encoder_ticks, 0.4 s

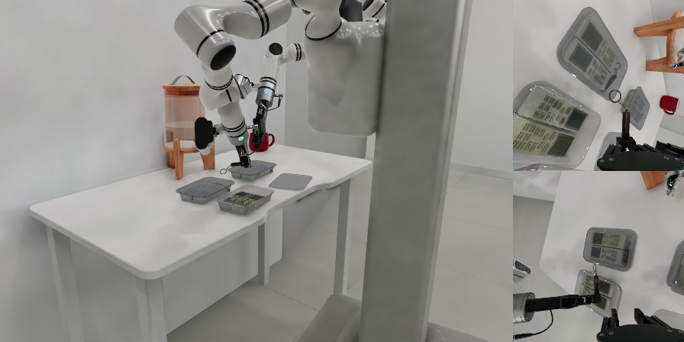R joints 52 89 -128 -77 97 67 23, 290 -11 156, -16 55 -82, 25 -78 -57, 31. L joints -21 -72 149 105 -75 -18 -72, 266 76 113, 25 -67 -70, 48 -54 69, 11. Camera -394 1014 425, 53 -80 -28, -83 -56 0
2641,3059,594,1176,3152,2813,2305,31,1812,1225,3747,3248,1190,1846,1225,11

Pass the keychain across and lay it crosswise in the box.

2631,3052,597,1173,3154,2812,2310,30,1655,1161,3978,3182,1124,2114,1407,0
